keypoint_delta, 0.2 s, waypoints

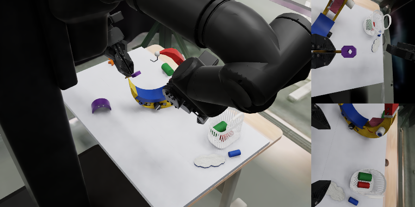R 102 707 728, 11 86 49, 77 24 -60, 106. L -90 680 894, 47 76 -44, -75 9 -66, 7. Camera 898, 0 68 73, 100 0 0

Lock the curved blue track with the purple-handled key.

R485491509478489505477514500 L497528492501495494493494482
